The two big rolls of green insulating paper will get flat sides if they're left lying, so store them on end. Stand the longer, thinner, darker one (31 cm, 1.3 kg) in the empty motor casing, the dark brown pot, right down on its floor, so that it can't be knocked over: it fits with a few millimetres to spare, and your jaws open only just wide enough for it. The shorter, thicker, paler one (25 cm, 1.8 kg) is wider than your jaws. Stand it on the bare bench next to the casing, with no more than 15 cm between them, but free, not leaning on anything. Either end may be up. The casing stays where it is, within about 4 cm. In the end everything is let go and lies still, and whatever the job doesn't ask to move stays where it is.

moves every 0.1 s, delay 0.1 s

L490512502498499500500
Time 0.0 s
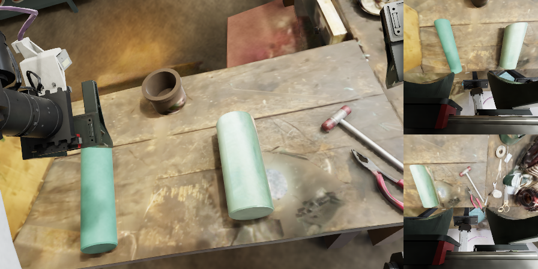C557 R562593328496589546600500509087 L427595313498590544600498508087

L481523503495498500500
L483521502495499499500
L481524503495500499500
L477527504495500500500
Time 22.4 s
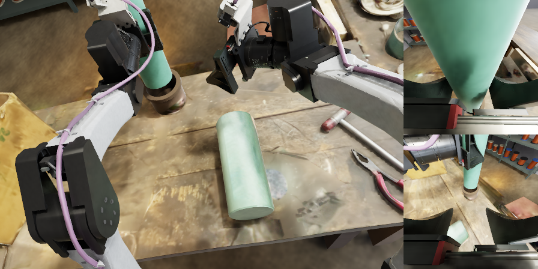C557 R481612367412522543544501590087 L435605401494504600600500506078

L500501500
L500502500
L500502500
L500502500
L500502500
L500502500
hold
L500502500
hold
L500505500
L499508501498500500490
L499513502
L500516503497500500490
L500520504496500500490
L500524505496500500490
L500523505496500500490
L500527505495500500490
L499530506494500500490
L499532506494500500490
L500534507494500500490
L500537507493500499490
L500539508493500499490
L500539508493500499490
L500539508493500499490
L500539508493500500490
L500539508493500499490
L499538507493500499490
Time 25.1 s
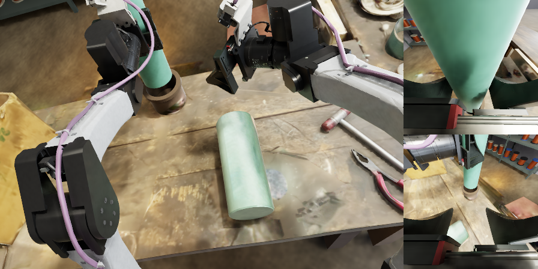C557 R481612367412522543544501590087 L435606401494504600600500506078

L499533506493500500490
L500522503495500500490
L500516501496500500490
L500515501496500500490
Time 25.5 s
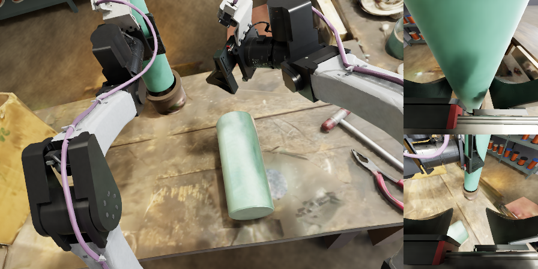C557 R481612367412522543544501590087 L435610402494507600600500506078

L500515501496500500490
L500515501497500500490
L500514500497500500490
L500514500497500500490
L500514500497500500490
L500514500497500500490
L500513500497500500490
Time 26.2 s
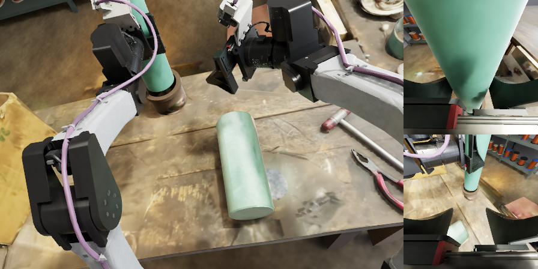C557 R481612367412522543544501590087 L435610402494506600600500506078

L500513499497500500490
L500513499497500500490
L500513499497500500490
L500513499497500500490
L500512499497500500490
L500512499497500500490
L500512499497500500490
L500512499497500500490
L500512499497500500490
L500511499
L500511499
L500511499
L500510499
L500510499
L500510499
L500510499
L500510499
L500509499
L500509499
L500509499
L500509499
L500508499
L500509499
L500508499
L500502498499500500490
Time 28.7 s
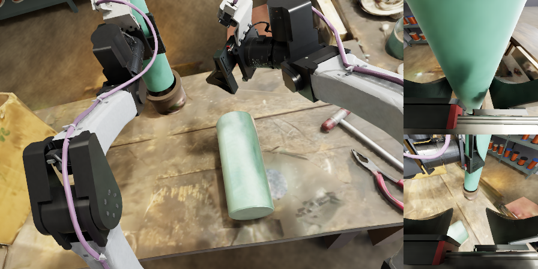C557 R481612367412522543544501590087 L435610403494506600600500506078

L500497497
L500491496501500500490
L500485494
L500482493502500500490
L500479492
L500479493
L500469495506500500490
L500468495507500500490
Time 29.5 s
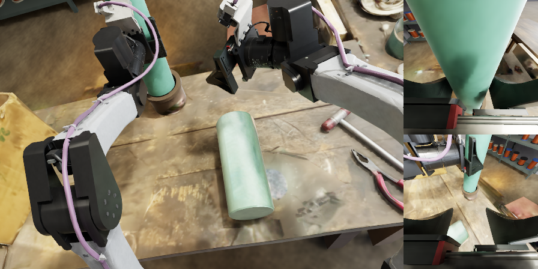C557 R481612367412522543544501590087 L435613402494510599600501506078

L500467496507500500490
L500467496507500500490
L500466496507500500490
L500467496507500500490
L500467496507500500490
L500468496506500500490
L500469496506500500490
L500469497507500500490
L500471498507500500490
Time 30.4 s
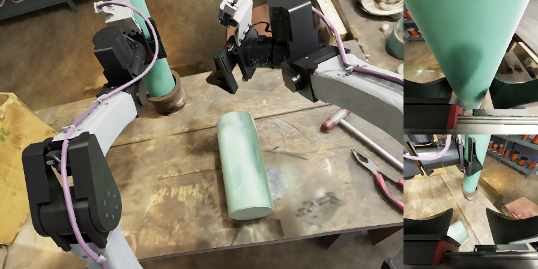C557 R481612367412522543544501590087 L435614401494511599600501506078

L500471498507500500490
L500472499507500500490
L500473499506500500490
L500474500506500500490
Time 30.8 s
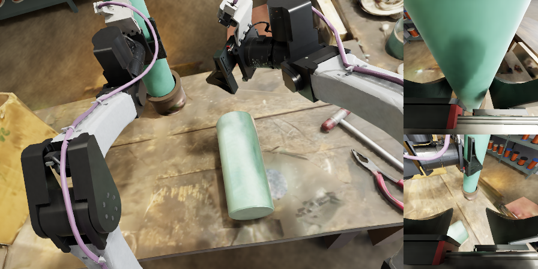C557 R481612367412522543544501590087 L435613401494511599600501506078

L500475500506500500490
L500476501506500500490
L500478501506500500490
L500479501505500500490
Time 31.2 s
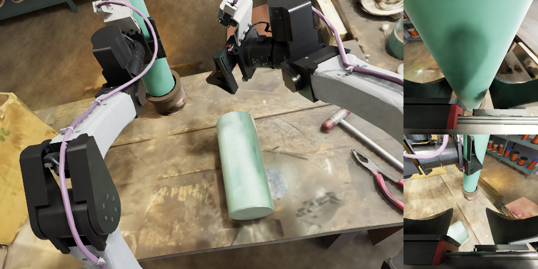C557 R481612367412522543544501590087 L435612400494510599600501506078

L500481501505500500490
L500484502504500500490
L500489503503500500490
L500492503
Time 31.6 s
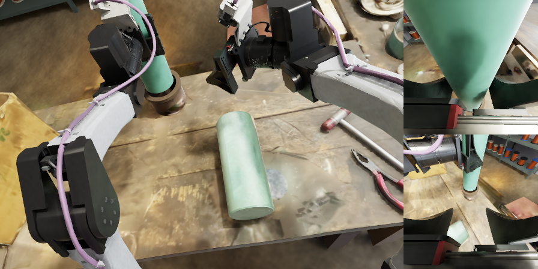C557 R481612367412522543544501590087 L435609400494508599600501506078

L500494503
L500494503
L500494503
L500495503
L500498502
L500502501
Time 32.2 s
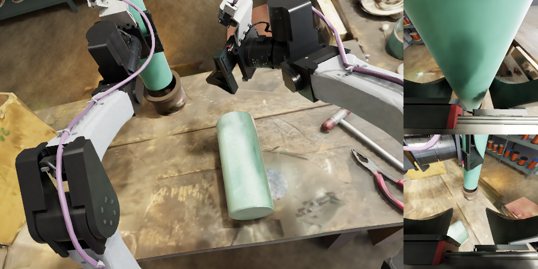C557 R481612367412522543544501590087 L435606401494506600600501506078

L500505500
L500505500
L500505500
L500505500
L500505500
L500505500
L500505500
L500504500
L500506500
L500508499497500499490
L500510499496500499490
L500512498495500500490
L500509499497500500490
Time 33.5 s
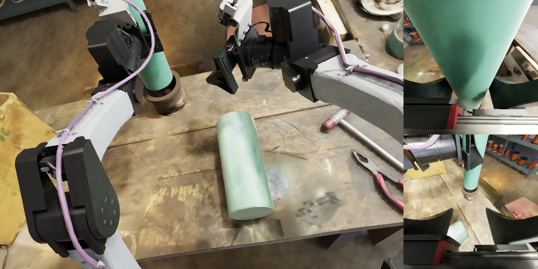C557 R481612367412522543544501590087 L435608400494508599600500506078

L500505499
L500504499
L500504499
L500504499
L500504499
L500504499
L500504499
L500504499
L500504499
L500504499
L500504499
L500504499
L500507500
L500511501497500500490
L500514501497500500490
L500517502496500500490
L500520503496500500490
L500522503495500500490
L500523504495500500490
L500526504495500500490
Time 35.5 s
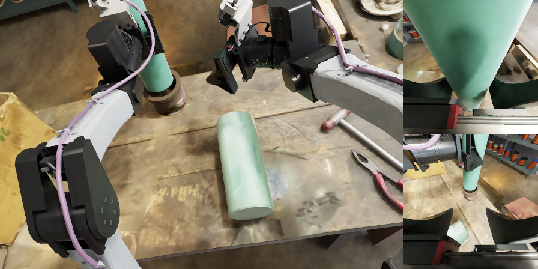C557 R481612367412522543544501590087 L435609400494509599600500506078

L500528505495500500490
L500529505494500500490
L500529505494500500490
L500529505494500500490
L500529505494500500490
L500529505494500500490
L500527505495500500490
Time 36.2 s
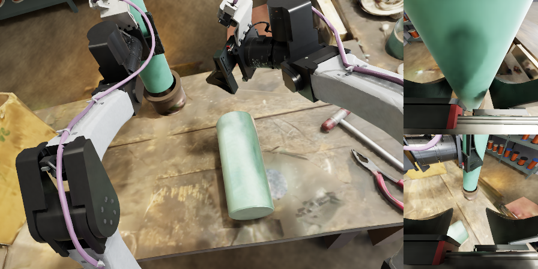C557 R481612367412522543544501590087 L435611401494511599600500506078

L500520503496500500490
L500512501
L500511501
L500510501
L500510501
L500509500
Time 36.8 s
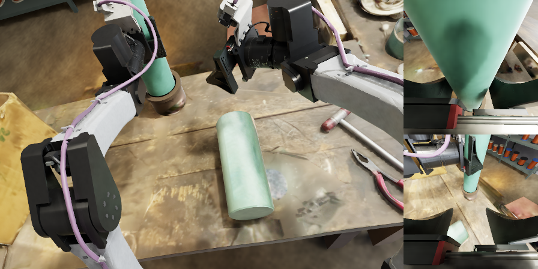C557 R481612367412522543544501590087 L435613401494512599600500506078

L500508500
L500507500
L500506500
L500504499
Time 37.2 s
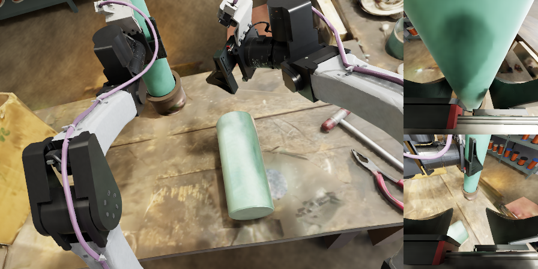C557 R481612367412522543544501590087 L435614401494512599600500506078

L500503499
L500503499
L500502499
hold
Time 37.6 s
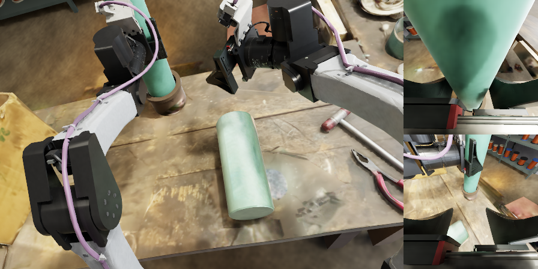C557 R481612367412522543544501590087 L435615401494513599600501506078

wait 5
L500514494497500499490
L500527488494500499490
L500528487493500499490
L500531485494500499490
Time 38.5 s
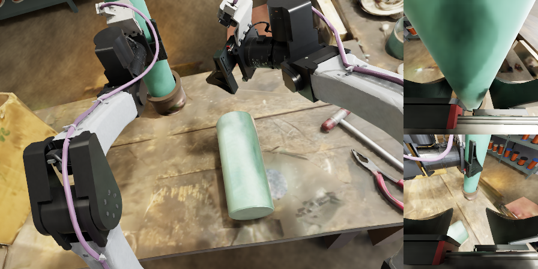C557 R481612367412522543544501590087 L435616401494513599600501506078

L500534483495500499490
L500540481495500499490
L500546480495500499490
L500549481495500499490
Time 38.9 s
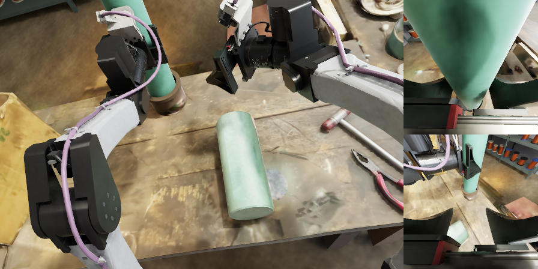C557 R481612367412522543544501590087 L435616399493507600600500507078

L500553483494500499490
L500551486491500499490
L500550490492500499490
L500540494497500499490
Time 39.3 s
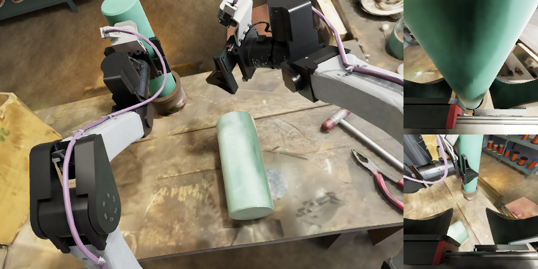C557 R481612367412522543544501590087 L435621396493503600600500507079

L500541496498500499490
L500536497498500499490
L500530498498500499490
L499527499499500499490
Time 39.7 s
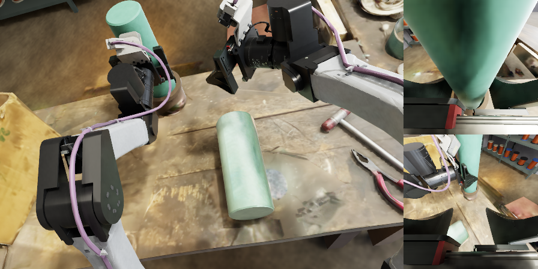C557 R481612367412522543544501590087 L435626396493500600600500507079

L500520499499500500490
L499514499500500500490
L499510498
L500509498
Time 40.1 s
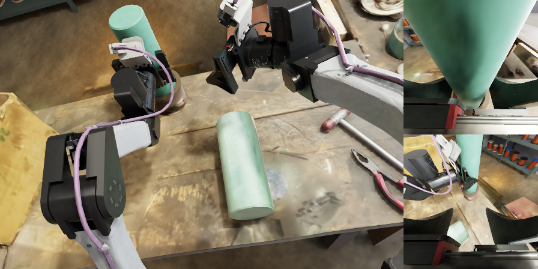C557 R481612367412522543544501590087 L435629396494499600600500506079

L500508498
L500508498
L500508498
L500508497
L500507498
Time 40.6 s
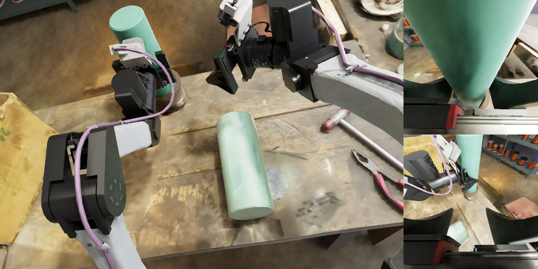C557 R481612367412522543544501590087 L435629396494498600600500506079

L500507498
L500507499
L500507499
L500506499
